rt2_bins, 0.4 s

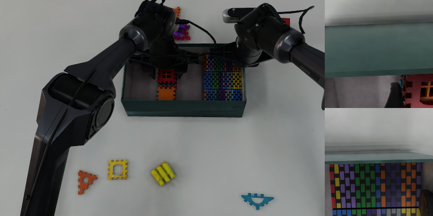R 449 -91 77, 24 -1 -97, -1 -100 0, 2. L 437 97 47, 0 0 -100, -2 -100 0, 57. Camera -12 24 856, 40 9 -91, 3 -100 -8

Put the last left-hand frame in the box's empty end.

0 128 128 128 128 128 128 255 115 134 174 123 116 128 108
